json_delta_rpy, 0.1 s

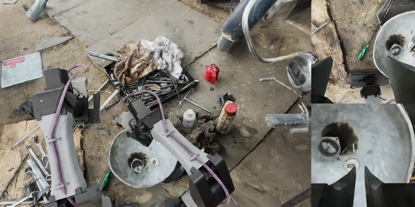R 250 7 91, 20 35 -92, 87 -50 0, 13. L 282 201 253, 46 -2 -89, -3 -100 1, 87. Camera -87 -28 852, 57 -4 -82, -10 -99 -2

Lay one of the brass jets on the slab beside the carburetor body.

{"right": {"position": {"x": -2.0, "y": -0.1, "z": -8.2}, "rotation": {"roll": -0.1, "pitch": 0.2, "yaw": 0.2}, "grip": 0.16}}
